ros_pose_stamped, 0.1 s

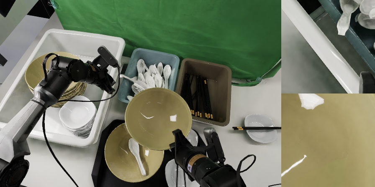R 286 -73 210, 43 36 -83, -65 -51 -56, 4. L 468 201 207, 46 -22 -86, -58 -80 -11, 25. Camera 143 -7 774, 46 13 -88, 25 -97 -1
right_pose: {position: {x: 0.2863, y: -0.0727, z: 0.2096}, orientation: {x: -0.861, y: 0.415, z: -0.122, w: 0.267}}
right_gripper: {position: 0.0038}
left_pose: {position: {x: 0.4683, y: 0.2006, z: 0.2067}, orientation: {x: 0.913, y: -0.311, z: 0.263, w: 0.029}}
left_gripper: {position: 0.0247}

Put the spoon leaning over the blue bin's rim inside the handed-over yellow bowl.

right_gripper: {position: 0.0000}
left_pose: {position: {x: 0.5003, y: 0.2051, z: 0.1859}, orientation: {x: 0.842, y: -0.481, z: 0.242, w: -0.025}}
left_gripper: {position: 0.0264}
